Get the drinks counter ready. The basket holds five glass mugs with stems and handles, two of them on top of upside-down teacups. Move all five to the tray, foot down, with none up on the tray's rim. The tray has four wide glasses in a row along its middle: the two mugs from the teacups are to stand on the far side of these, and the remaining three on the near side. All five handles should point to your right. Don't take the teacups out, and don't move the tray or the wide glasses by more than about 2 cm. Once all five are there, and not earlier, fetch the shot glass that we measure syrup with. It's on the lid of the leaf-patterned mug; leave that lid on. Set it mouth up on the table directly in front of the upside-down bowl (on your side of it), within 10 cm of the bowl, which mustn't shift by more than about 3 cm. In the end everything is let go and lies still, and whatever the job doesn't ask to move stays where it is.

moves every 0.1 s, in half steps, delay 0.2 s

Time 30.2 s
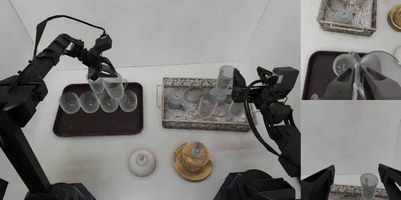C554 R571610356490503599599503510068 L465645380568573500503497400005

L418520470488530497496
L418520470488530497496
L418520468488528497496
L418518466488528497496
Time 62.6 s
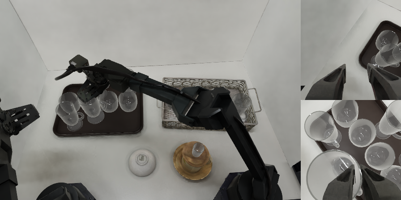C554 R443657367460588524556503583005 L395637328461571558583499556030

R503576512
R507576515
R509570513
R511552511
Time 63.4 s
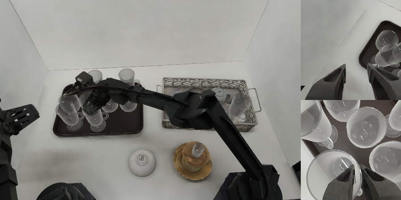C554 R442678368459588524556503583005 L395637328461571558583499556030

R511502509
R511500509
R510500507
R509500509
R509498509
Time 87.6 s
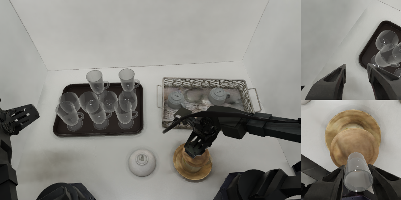C554 R542669317503600498571499571033 L395637328461571558583499556030

R494490504
R494492504
R494492504
R494492506
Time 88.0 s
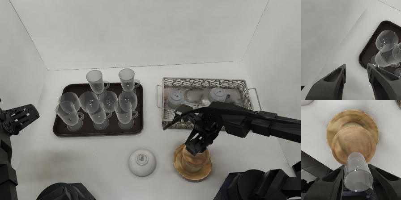C554 R542666317503600498571499571033 L395637328461571558583499556030

R494494504
R496496502
hold
hold
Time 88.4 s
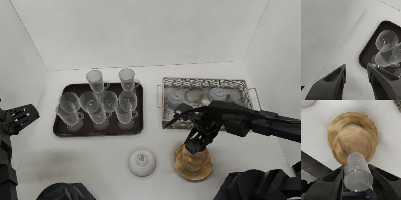C554 R541665317502600499571499571033 L395637328461571558583499556030

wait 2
R492500497
R484500493
R452500476500504500490
R425502462498508500490
R394502448500510500490
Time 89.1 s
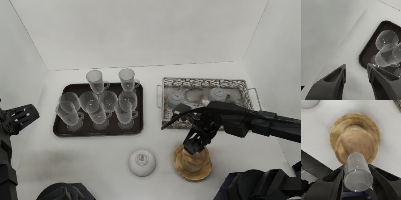C554 R538664317502600499571499571033 L395637328461571558583499556030

R378504441500512500490
R372518438500510500490
R372532438500510500490
R382556443500512500490
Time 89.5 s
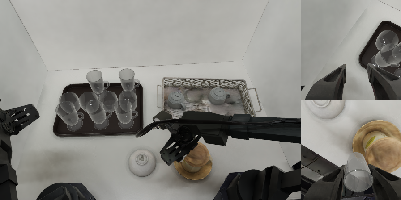C554 R520665308502600499575499566033 L395637328461571558583499556030

R390576448500512500490
R413602459500508500490
R430620469502506500490
R461618483
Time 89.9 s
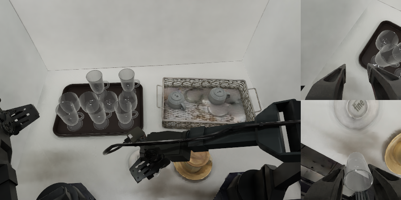C554 R500676298503600499580498561033 L395637328461571558583499556030

R482612495
R496582502
R502556502
R508528503
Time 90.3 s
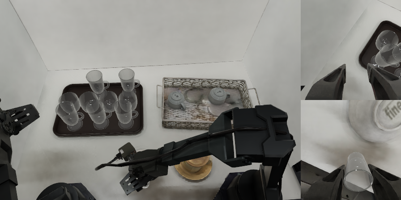C554 R493696295503600500580498559033 L395637328461571558583499556030

R508512503
R510504503
R510502503
R508502503
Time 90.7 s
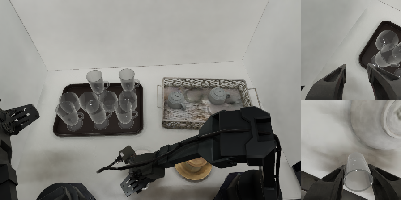C554 R492701295502600500580498559033 L395637328461571558583499556030

R510502503
R508502503
R506500502
R504500500
R504498502
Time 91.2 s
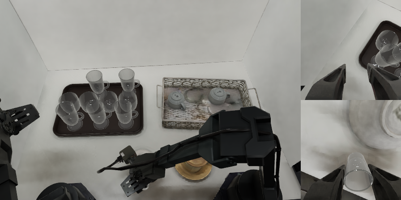C554 R493701295503600500581498559033 L395637328461571558583499556030

hold
hold
hold
hold
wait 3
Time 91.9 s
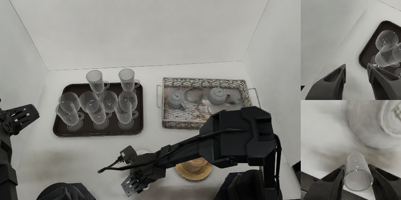C554 R493701295503600500581498559033 L395637328461571558583499556030

R500500500500500500519
R500500500500500500519
R500500500500500500516
hold
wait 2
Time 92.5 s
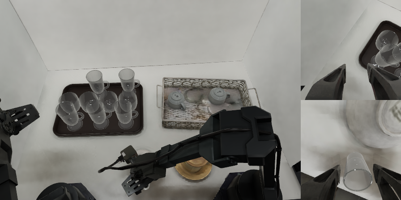C554 R494701295503600500581497559050 L395637328461571558583499556030

hold
R496484498
R496468498
R498442500
R496424502
R505422508500502506500
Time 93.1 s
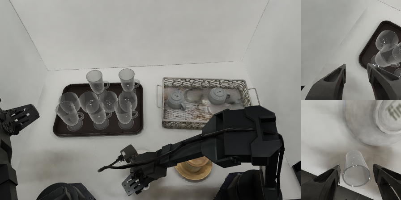C554 R494698295504600500581497559050 L395637328461571558583499556030

R515424517501502510500
R547428542505506516500
R576430562506508521500
R596426579512510525500
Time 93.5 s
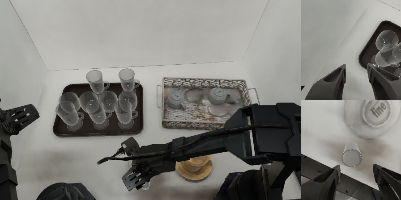C554 R496685297500600501582500557050 L395637328461571558583499556030

R604424588518512527500
R610424588524512524500
R610426586527514520500
R612426587529514516500
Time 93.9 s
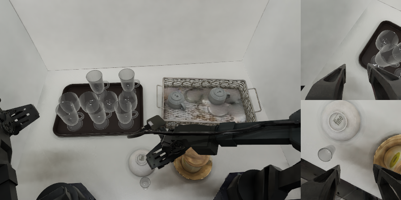C554 R512671311484598509585509552050 L395637328461571558583499556030

R612426589531514512500
R614428589532516506500
R614428587534518503500
R602436580530518498500
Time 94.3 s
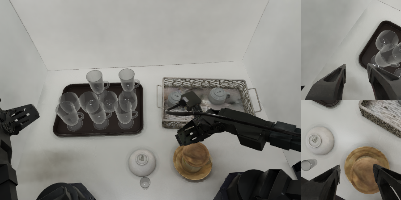C554 R532656326474592529588509547050 L395637328461571558583499556030

R591444571526516496500
R558460550518510497500
R534472535512506499500
R508484521
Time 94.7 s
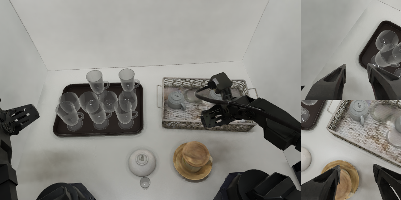C554 R550645339478585548592501539050 L395637328461571558583499556030

R499492514
R495494512
R493496512
R493496510
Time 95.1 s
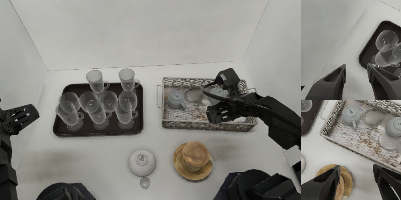C554 R553643341479583552593499538050 L395637328461571558583499556030

R495494510
R495498508
R498500506
hold
hold
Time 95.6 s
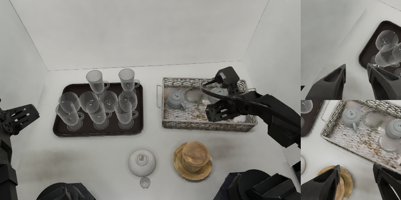C554 R552642342479583552592499538050 L395637328461571558583499556030

hold
hold
hold
hold
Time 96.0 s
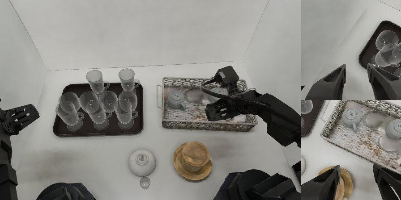C554 R552642342479583552592499538050 L395637328461571558583499556030

hold
hold
hold
hold
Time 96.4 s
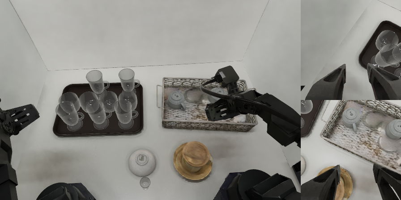C554 R552642342479583552592499538050 L395637328461571558583499556030

hold
hold
hold
hold
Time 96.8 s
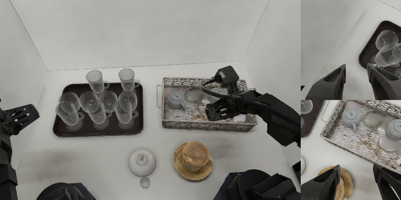C554 R552642342479583552592499538050 L395637328461571558583499556030

done
